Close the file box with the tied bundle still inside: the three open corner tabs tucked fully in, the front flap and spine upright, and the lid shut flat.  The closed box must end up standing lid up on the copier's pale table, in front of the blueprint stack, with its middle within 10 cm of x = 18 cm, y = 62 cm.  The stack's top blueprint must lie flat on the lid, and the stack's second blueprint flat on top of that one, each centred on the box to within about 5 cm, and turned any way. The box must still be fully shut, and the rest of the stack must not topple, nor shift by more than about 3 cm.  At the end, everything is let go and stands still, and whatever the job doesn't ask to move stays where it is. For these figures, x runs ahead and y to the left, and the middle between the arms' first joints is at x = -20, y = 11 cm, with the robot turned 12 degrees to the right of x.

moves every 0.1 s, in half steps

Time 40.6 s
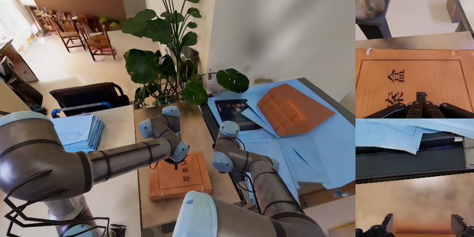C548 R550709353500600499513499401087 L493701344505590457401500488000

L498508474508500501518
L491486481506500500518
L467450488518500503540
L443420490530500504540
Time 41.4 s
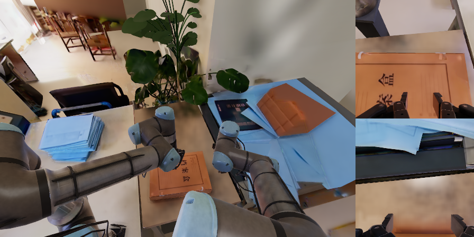C548 R550709353500600499513499401087 L486693341504595470401500488043

L494492498
L498496498
hold
hold
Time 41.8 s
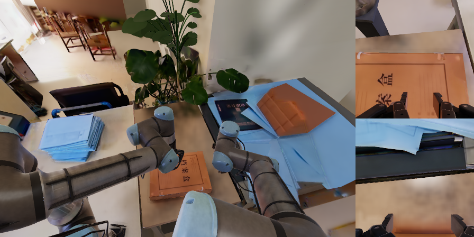C548 R550709353500600499513499401087 L486692340504596471401500488043

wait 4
L500502500500502500500
L496504500500508498500
L488504499502516496500
L480508499505526492500
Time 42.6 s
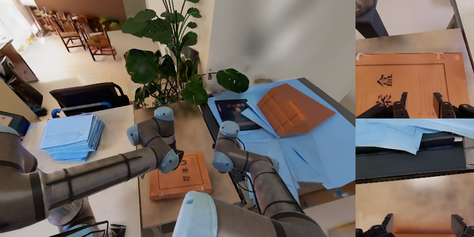C548 R550709353500600499513499401087 L485693340503596471400501491043

L470510498507536490500
L462512499511546489500
L454514499513554487500
L446516498515564485500
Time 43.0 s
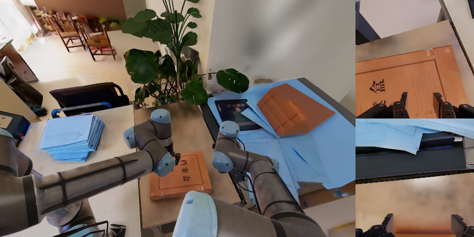C548 R550709353500600499513499401087 L481694340503597474401505509043

L440518498517570485500
L436520497517578485500
L432522497517582485500
L430524497519586485500
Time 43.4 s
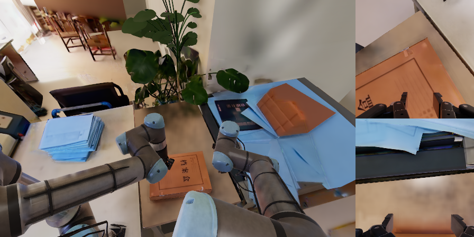C548 R550709353500600499513499401087 L474697339502598480409510540043

L428526497519588487500
L426526497519590487500
L426526497519590489500
L428526497519588491500
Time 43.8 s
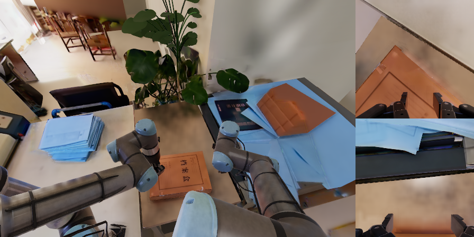C548 R550709353500600499513499401087 L467699339502599486427510568043

L430526497517586493500
L434524495516582495500
L438524495516576497500
L444522496514570499500
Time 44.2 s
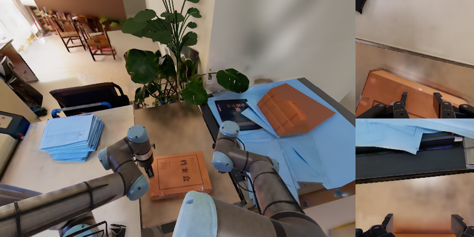C548 R550709353500600499513499401087 L459703338501600493456507590043

L450520496512562499500
L458516499510552499500
L464512499508542501500
L474508500506530500500
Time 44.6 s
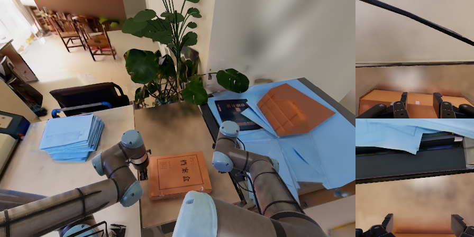C548 R550709353500600499513499401087 L453705338500600498480502598043

L482506501504518500500
L490502499502510500500
L494502500
L496500500
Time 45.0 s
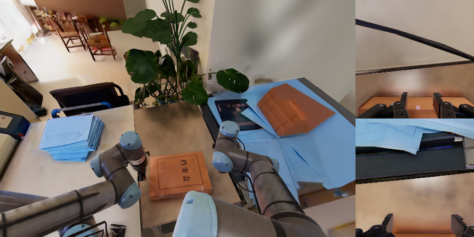C548 R550709353500600499513499401087 L451706338500600499488501599043

hold
hold
hold
hold
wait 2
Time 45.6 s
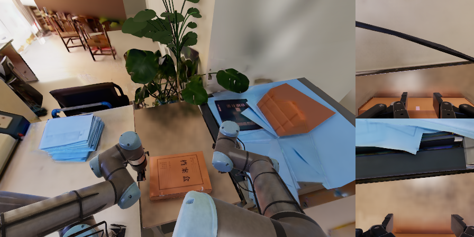C548 R550709353500600499513499401087 L451706338500600499488501599043

R492508497 L500508502500500500515
R484516493 L500514502500500500515
R477524490 L500522502500500500515
R469528486 L500526502500500500514
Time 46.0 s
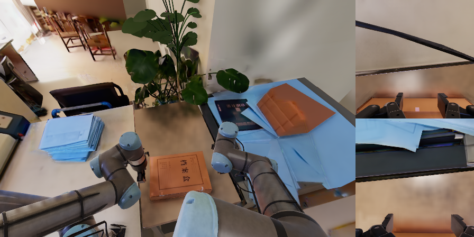C548 R548710353500600500513500401087 L451707338500600499488501599057

R471528486 L500526502
R469530486 L500526502500500500515
R469530484 L502528502500500500515
R467532484 L502528500500500500515
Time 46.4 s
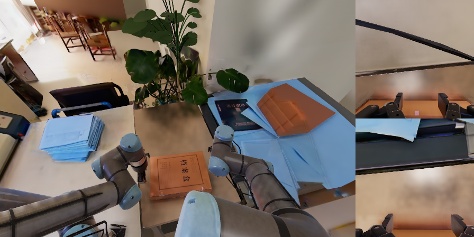C548 R545713351500600500513500401087 L451710338500600499488501599065

R467532484500502500500 L502530500500500500514
R469530486 L500528500
R477522488 L500532502500500500514
R484514493 L500538502500500500514
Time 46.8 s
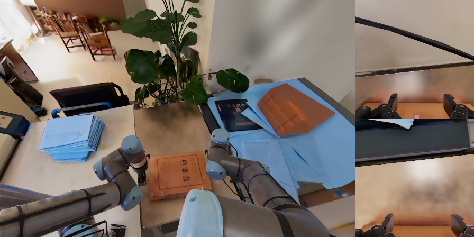C548 R541717350500600500512500401087 L451713338500600499488501599073

R492508495 L500540502500502500515
R484508495 L510534503500502500514
R476510494 L522528504
R466508493 L510518503
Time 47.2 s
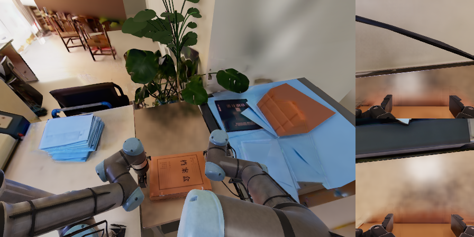C548 R539718349500600500512500401087 L452718339500600500488500599087

R458506493 L494512500500502498500
R454504493 L478506498
R452502492 L464504497500502496500
R450502492500502500500 L458502497
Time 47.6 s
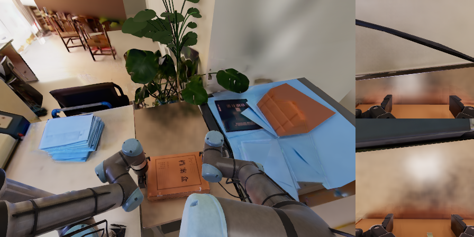C548 R534718348500600500512500401087 L450719339501600500489500599087

R450502492 L454500497500502494500
R460500493 L464500497
R460500495 L462500495
R458500495 L462500495
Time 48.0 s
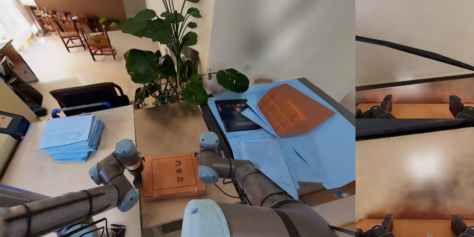C548 R530718348500600500511500401087 L445719339502600500489500599087

R456500495 L458500495
R452500494 L456500495
R450500494 L454500495
R450500494 L452500494
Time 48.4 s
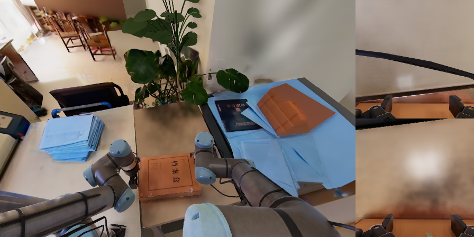C548 R525718347500600500511500401087 L440719338503600500489500599087

R448500496 L452500492
R452500496 L454500493
R452500496 L454500493
R452500494 L454502495500500498500
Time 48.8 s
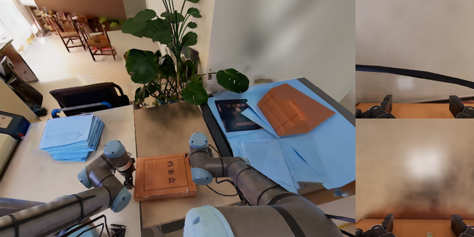C548 R519718346500600500511500401087 L435719338503600500489500599087

R450500494 L454502495
R450500494 L452502494
R448500494 L452500494
R448500494 L452500494
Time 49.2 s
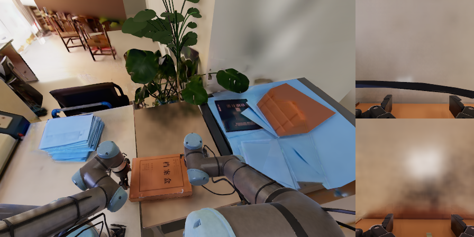C548 R512718346500600500511500401087 L428719337504600500489500599087

R448500496 L452500492
R452500496 L454500493
R452500496 L454500493
R452500494 L454500495
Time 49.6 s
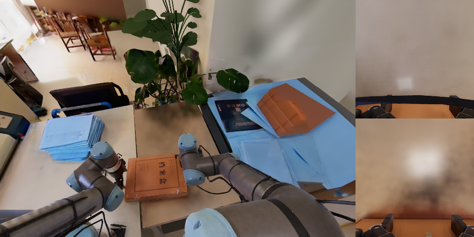C548 R507718345500600500511500401087 L422719336504600500489500599087

R450500494 L454500495
R448500494 L452500494
R448500494 L452500494
R448500496 L452500492500500498500
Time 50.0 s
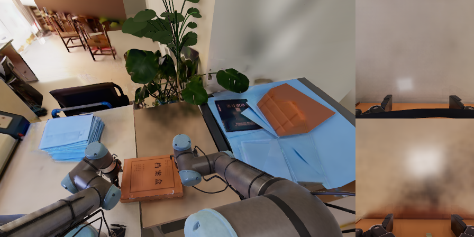C548 R501718344500600500511500401087 L417719336504600500489500599087

R448500496 L452500492
R452500496 L454500493
R452500494 L454500495
R452500494 L454500495
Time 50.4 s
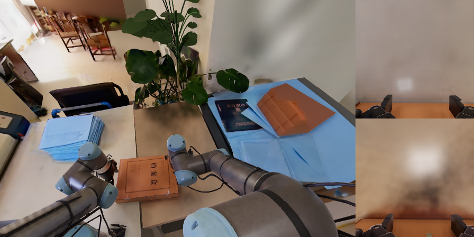C548 R495718344500600500511500401087 L411719335504600500489500599087

R450500494 L454500495
R448500494 L452500494
R448500494 L452500494
R448500494 L452500494
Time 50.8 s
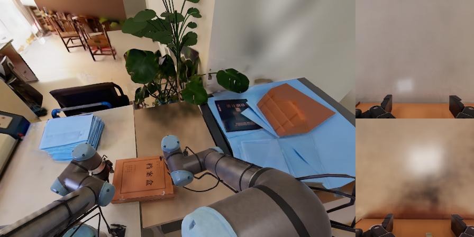C548 R489718343500600500511500401087 L405719334505600500489500599087

R448500494 L452500494
R452500494 L456500495
R452500494 L456500497500500498500
R452500494 L456500497
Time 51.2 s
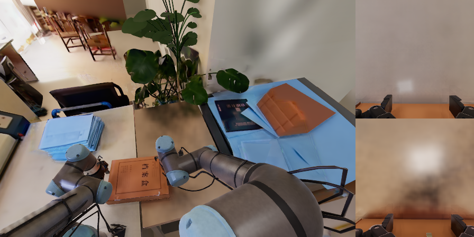C548 R484718343500600500511500401087 L399719333505600500489500599087

R450500494 L454500497
R450502494 L454498497
R448502494 L452498496
R448502492 L452498496
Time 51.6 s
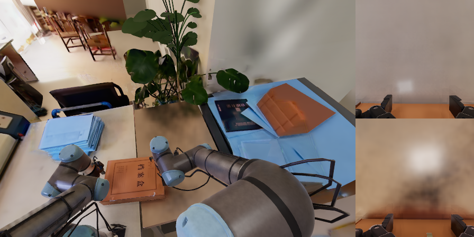C548 R478718342500600500511500401087 L394719333505600500489500599087

R448500492 L452498496
R452500492 L456500497
R452500494 L456500497
R452500494 L456500499
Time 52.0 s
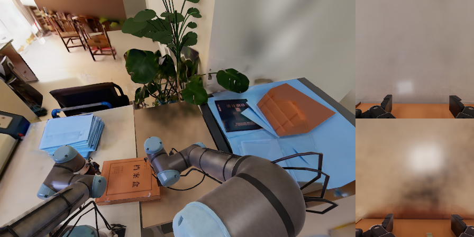C548 R473718341500600500511500401087 L389719332505600500489500599087

R450500494 L454498499500500498500
R448500494 L452498498
R448500494 L452498498
R448500494 L452498496
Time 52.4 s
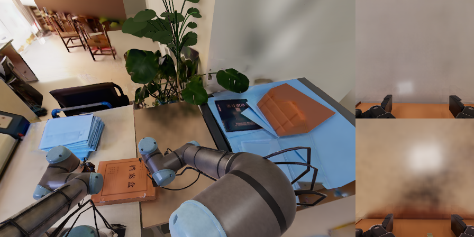C548 R466718341500600500511500401087 L382719331506600500489501599087

R448500492 L452498496
R452500492 L456500499
R452502492 L454500499
R452502492 L454500499
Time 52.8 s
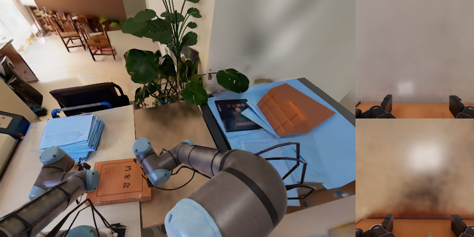C548 R461718340500600500511500401087 L377719331506600500489501599087

R450502494 L454498499
R450500494 L452498498500502498500
R448500494 L452498498
R448500494 L452498496
